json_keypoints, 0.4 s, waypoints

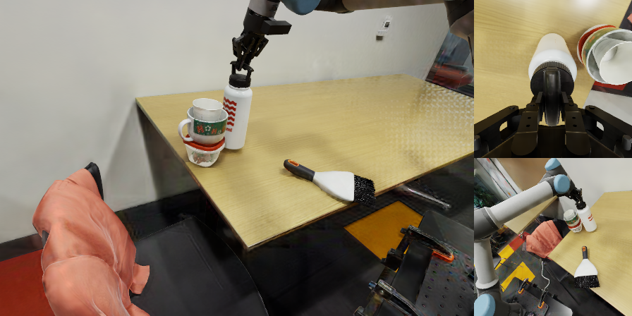R 797 -187 294, 26 -2 -97, 9 100 0, 20. Camera 254 526 530, 49 -68 -54, -75 -64 13
{"arm": {"points": [766.2, -184.6, 409.6, 795.1, -207.4, 293.6, 798.8, -167.2, 293.6]}}

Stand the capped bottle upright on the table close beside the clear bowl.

{"arm": {"points": [764.8, -186.0, 399.6, 794.5, -198.5, 283.6, 796.3, -178.6, 283.6]}}
